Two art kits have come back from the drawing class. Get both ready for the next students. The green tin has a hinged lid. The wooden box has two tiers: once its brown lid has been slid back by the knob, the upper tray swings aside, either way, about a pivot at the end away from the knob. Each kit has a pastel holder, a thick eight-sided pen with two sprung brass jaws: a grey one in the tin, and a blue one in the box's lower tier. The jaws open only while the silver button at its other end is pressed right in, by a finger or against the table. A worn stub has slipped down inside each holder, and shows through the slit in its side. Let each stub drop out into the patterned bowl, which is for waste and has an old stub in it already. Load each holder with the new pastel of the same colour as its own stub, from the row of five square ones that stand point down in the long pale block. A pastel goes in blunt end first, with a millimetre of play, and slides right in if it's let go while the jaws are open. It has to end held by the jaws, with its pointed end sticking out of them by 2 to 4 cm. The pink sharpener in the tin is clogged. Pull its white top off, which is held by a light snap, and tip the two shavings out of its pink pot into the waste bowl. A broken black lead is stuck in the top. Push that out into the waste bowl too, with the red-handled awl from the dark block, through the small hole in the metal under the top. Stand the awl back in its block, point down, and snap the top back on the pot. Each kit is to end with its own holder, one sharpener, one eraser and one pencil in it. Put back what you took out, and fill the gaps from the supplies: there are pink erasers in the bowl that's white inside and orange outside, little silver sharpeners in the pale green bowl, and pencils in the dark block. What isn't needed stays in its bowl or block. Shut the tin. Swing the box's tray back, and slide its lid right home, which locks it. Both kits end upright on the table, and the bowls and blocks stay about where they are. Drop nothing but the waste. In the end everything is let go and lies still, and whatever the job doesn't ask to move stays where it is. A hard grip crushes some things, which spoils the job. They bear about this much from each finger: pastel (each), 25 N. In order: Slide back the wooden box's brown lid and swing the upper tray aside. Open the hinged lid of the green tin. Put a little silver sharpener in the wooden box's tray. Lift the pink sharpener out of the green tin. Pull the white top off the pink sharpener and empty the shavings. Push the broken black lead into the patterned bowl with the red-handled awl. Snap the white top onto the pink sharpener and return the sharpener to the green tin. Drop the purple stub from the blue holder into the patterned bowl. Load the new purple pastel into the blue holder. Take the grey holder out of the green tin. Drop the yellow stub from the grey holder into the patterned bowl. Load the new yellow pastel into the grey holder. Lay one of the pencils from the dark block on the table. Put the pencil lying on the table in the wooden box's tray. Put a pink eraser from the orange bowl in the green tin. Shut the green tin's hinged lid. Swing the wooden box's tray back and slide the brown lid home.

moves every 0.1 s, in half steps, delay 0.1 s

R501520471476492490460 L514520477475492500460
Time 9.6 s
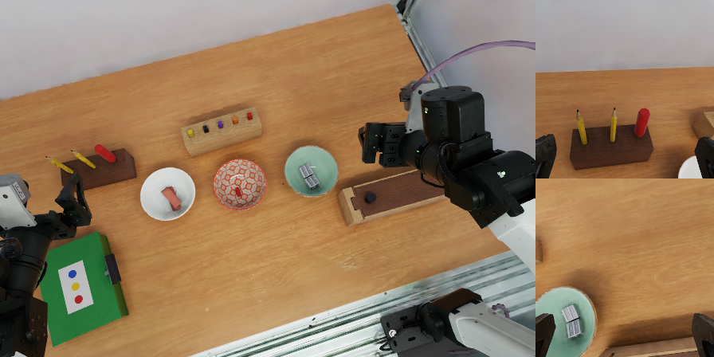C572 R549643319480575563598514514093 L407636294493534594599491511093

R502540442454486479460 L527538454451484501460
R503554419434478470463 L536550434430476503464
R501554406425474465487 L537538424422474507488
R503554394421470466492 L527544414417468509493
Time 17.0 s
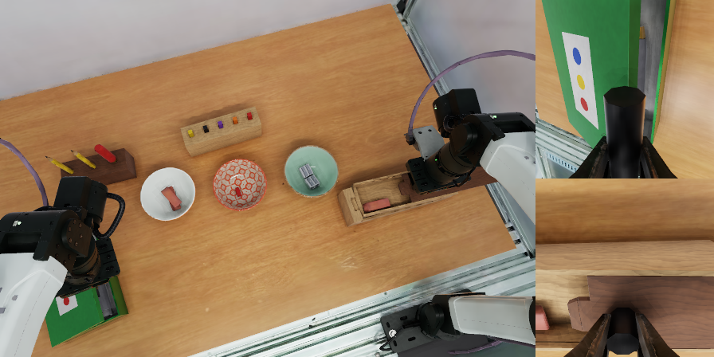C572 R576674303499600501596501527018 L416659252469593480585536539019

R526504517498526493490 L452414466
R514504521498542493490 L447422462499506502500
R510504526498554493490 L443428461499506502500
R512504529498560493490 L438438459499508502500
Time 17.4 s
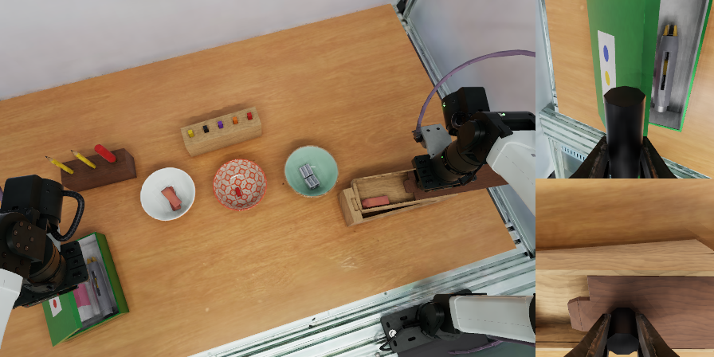C572 R578674304499600501598501518018 L408650249470593480584536540019

R516504530498564493490 L434444458499508502500
R524504529498564493490 L430456457499508504514
R531504527498566493490 L427464458499508504511
R542504520498566493490 L427474458499508504508
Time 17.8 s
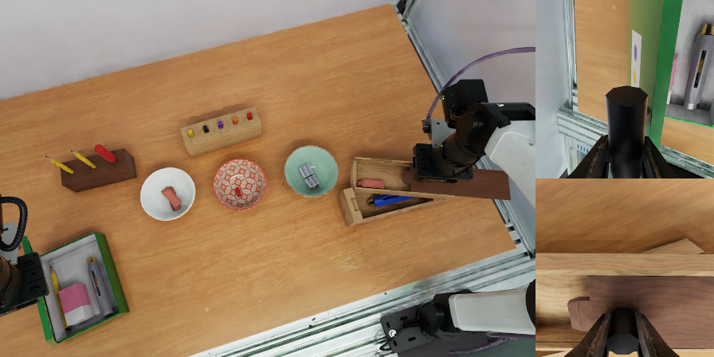C572 R578673308499600501600501491018 L398645244471594479585535540026

R550504516498566493490 L426480464501510504500
R557506506498564493490 L426486468504510506500
R561504501498564493490 L427492472504510506500
R559504494498560493490 L430500475504510506500
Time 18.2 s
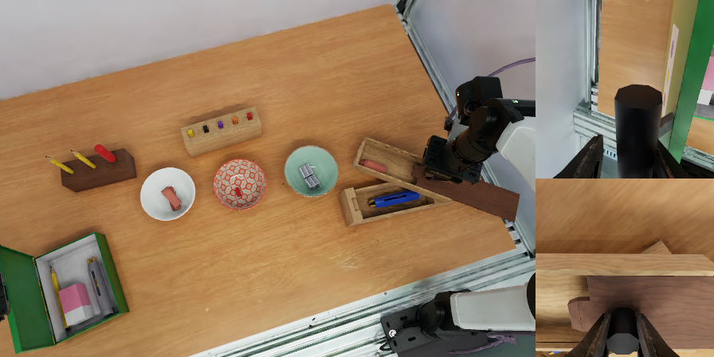C572 R584674309499600501592502462018 L386644237472593478585535540031

R553504492498552493490 L439504480504510506500
R543504491498542493490 L450506486504510506500
R531504495501536492490 L459508491505508504500
R520502498501530492490 L468508494505508504500
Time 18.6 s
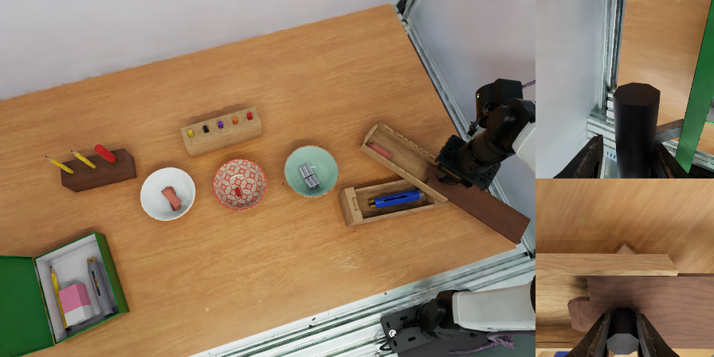C572 R590674308499600500580501440018 L377646232471593478585535539031

R515502500501526492490 L474506496505506504500
R513502500501522492490 L477506499503504503500
R513502500501520492490 L481504500505504504500
R513502500501518492490 L481506500506504502500
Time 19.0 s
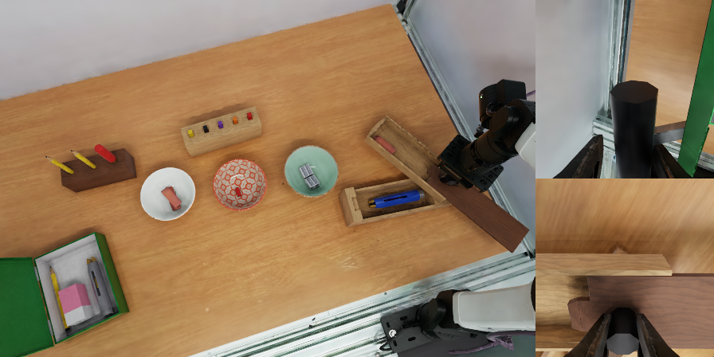C572 R591674308499600500573501432018 L374647231471593478586536537031

R513502500501518492490 L479508502506502502500
R513502500501514492490 L482506503
R513502500501526492490 L487502506
R511502499501540492490 L491502508
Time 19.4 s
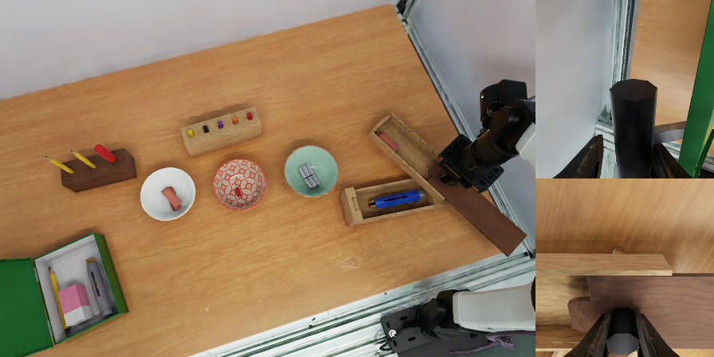C572 R591674308499600500568501427018 L372648229471593479586535537031

R511502497500552494490 L491502508
R509504497500558494490 L491502508
R509502497500562494490 L493502508
R506502496500562494490 L493502508
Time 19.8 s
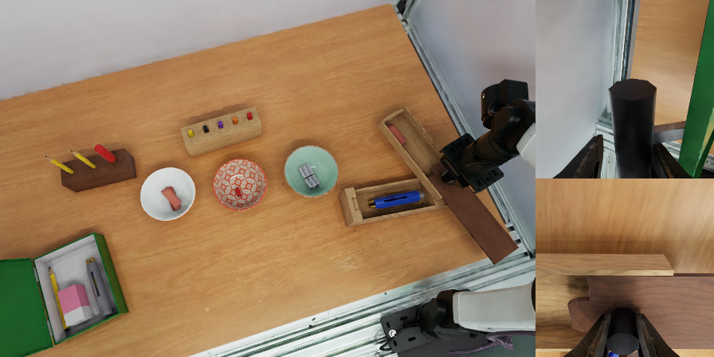C572 R592674309500600501551501414018 L371648229471593479586535537031

R504502495500546494490 L495500509
R504502495499530496490 L497500510
R502502494497516495490 L498500508
R501502496497510495490 L500500506
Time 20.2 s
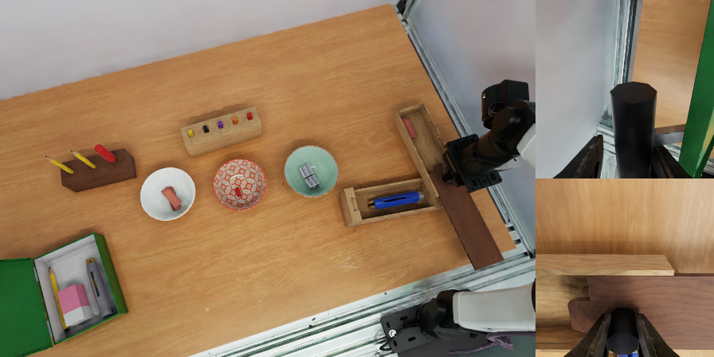C572 R593674309501600501532501405018 L371648230470593480586536537031

R501502496497506495490 L501500504
R501502496 L501500504
R501502496 L501500504
R501502496
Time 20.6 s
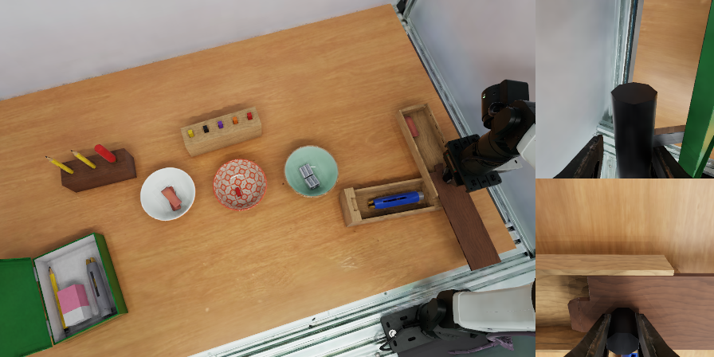C572 R593674309502600501529501404018 L370648230470593480586536537031

R501502496
R501502496
R501502496
R501502496
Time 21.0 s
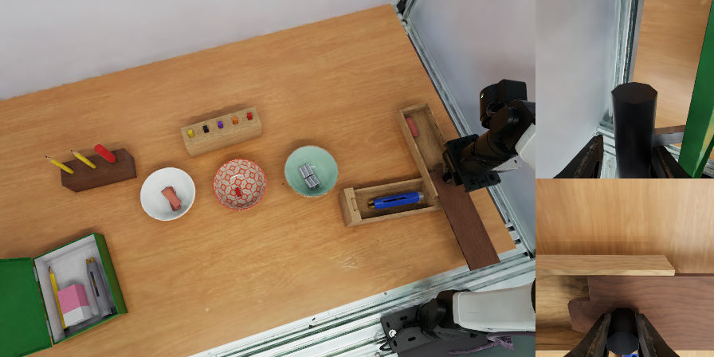C572 R593674309503600501528500404018 L370648230470593480586536537031

R501502496
R501502496498498499521 L511472506
R501502496498498499521 L522444511
R501500496497498501518 L552436535506500489500
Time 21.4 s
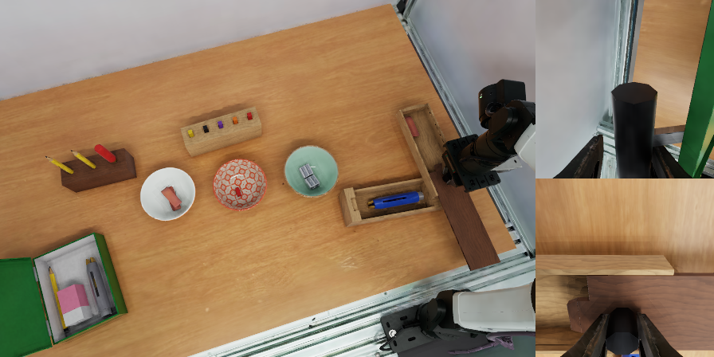C572 R593674309504600500529499404029 L370647230469593481586536537031

R502494501 L583444556512502476500
R501462504 L611498565512500457500
R499430504 L628544564509496446500
R466422508503474503500 L626582559506494443520
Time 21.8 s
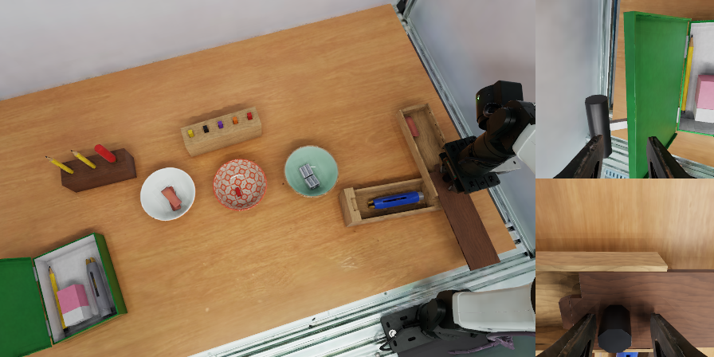C572 R592673307504600498530497405038 L379640243474596493589527537031

R433428512505448504500 L618600557504492447520
R398452505503422505500 L589596537503490459513
R385466505499408504500 L556578528502490473500
R384476509501404504500 L530550518505490485500
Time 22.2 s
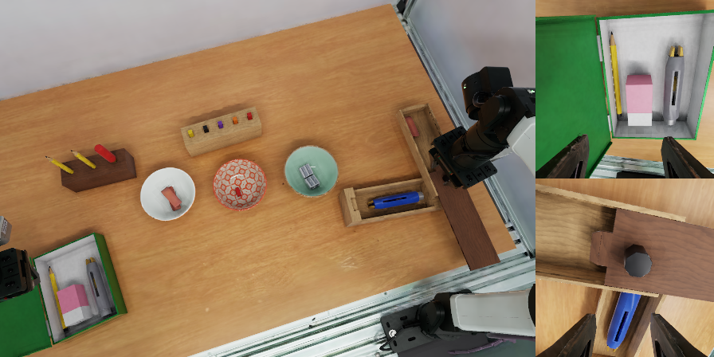C572 R582665307505600498552496415038 L394655251497600494593505537050

R382478515502400507500 L520534511503494490500
R381484517502400507500 L516520503500496494500
R381492518500398506500 L513512498497496495500
R379500518498398506500 L512506495496498494500
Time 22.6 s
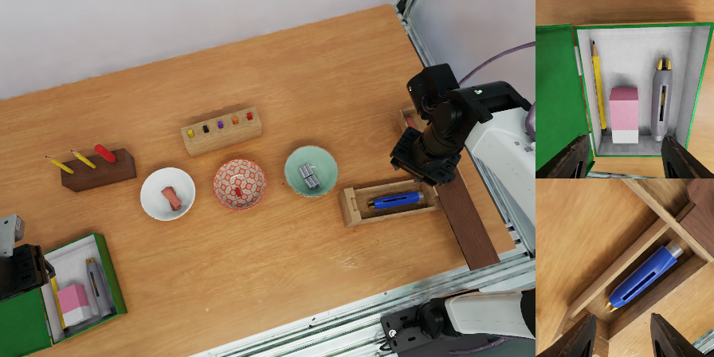C572 R563662307504600501586497450038 L396660253500600497592501540050

R377504517496398505500 L513504492494498494500
R375504517496398507500 L514504488494498494500
R374504518496398507500 L514504488492498493500
R373508516496396507500 L512504489494498494500
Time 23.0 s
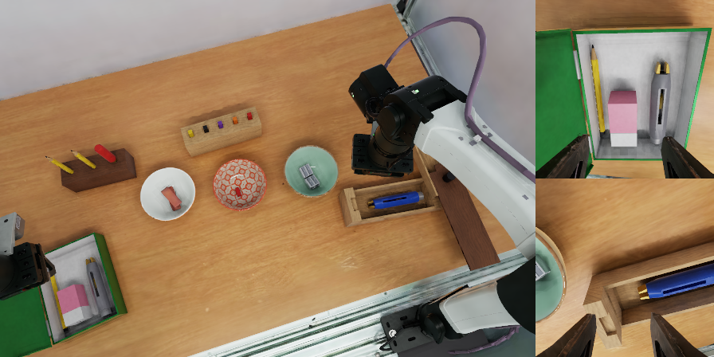C572 R545663307504600500600496498038 L396660254500600498592500540050

R370514513495396509500 L511504491493500496500
R396522511495416509500 L509502490495500496500
R425530510495440509500 L507500490
R455526511497462510500 L502498492
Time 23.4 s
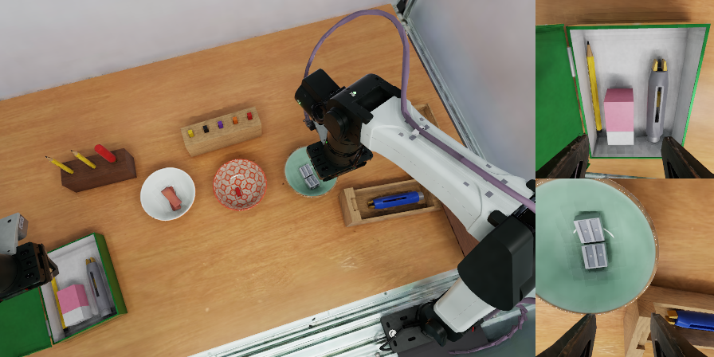C572 R529666306505600499590496543038 L397661253502600497591500540050

R462520515499474510500 L502498494
R465512516500482513500
R469510513500488513500
R472506514500492513500
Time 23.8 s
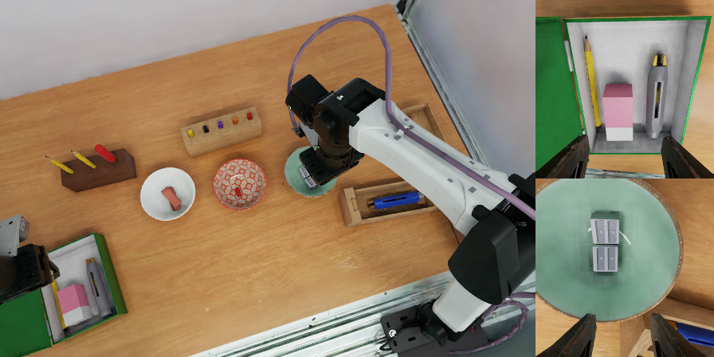C572 R527668306505600498584496553038 L398661253503600495591499540050

R475506513501496511500
R475506511501496511500
R475506511501496511500
R478506510499496510500
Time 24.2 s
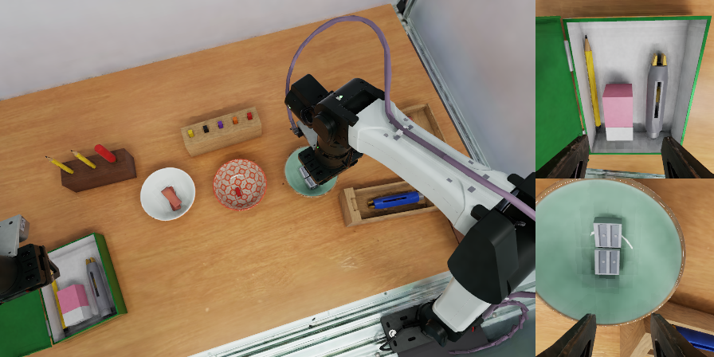C572 R526668307504600499584497555038 L398661253503600495591499540050

R483504507499498508500
R489500507
R494494506
R498494506
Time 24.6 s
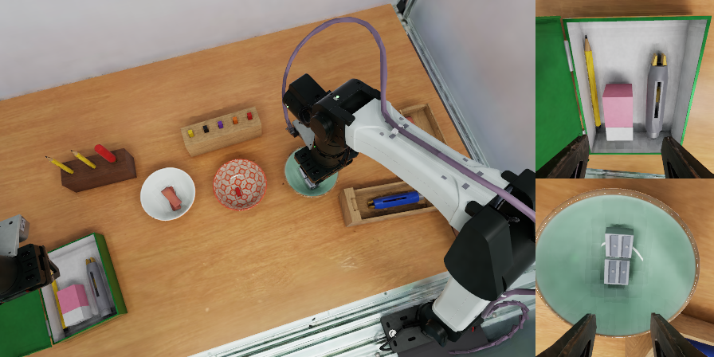C572 R524670307500600498583501556038 L398661253503600495591499540050

R501496503
R504498501
R504498499
R504498499
hold
R504498499
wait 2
R495510496499508497500 L497518489500498500500
R487520494499514497500 L495534477500496500500
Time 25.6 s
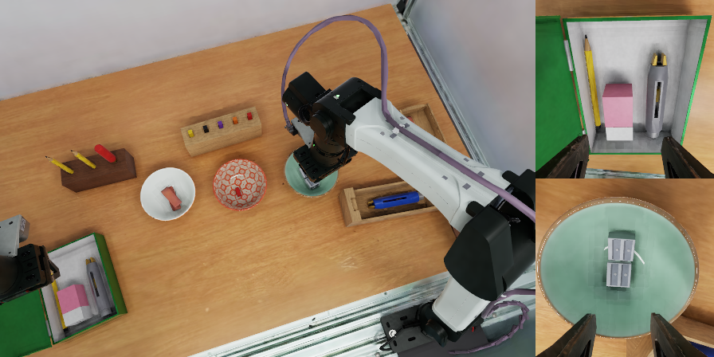C572 R523669308499600499583501556038 L398661252503600495591499540050

R489524496501514498500 L491550468502494501500
R490526497501512498500 L484550472505494504500
R493528496499508497500 L481544488509496505500
R498530493497506497500 L482536505508500507500
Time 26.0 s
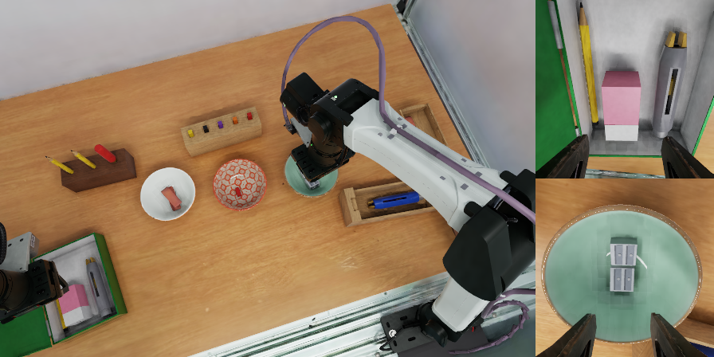C572 R522669308498600500585501552038 L399669245505600492590499544050

R501532490497504497500 L482534515508502507500
R503534490496502494500 L484534516507504504500
R501556490496502494500 L486538512505504504500
R501570492 L488538511
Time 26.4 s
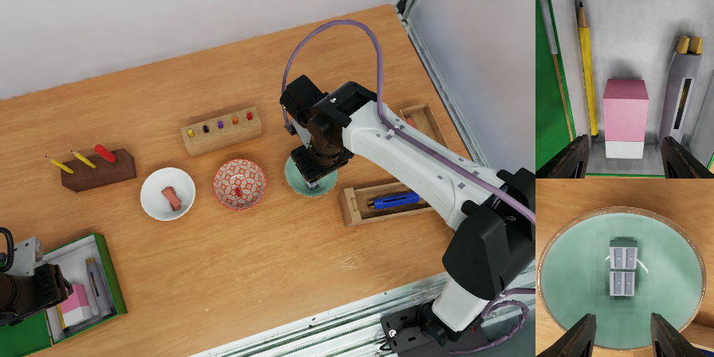C572 R521671308498600500586501552038 L398674245504600494590499544050

R501570492 L489534509
R501562492 L489538509
R497546497 L489544507
R497538495 L490548505
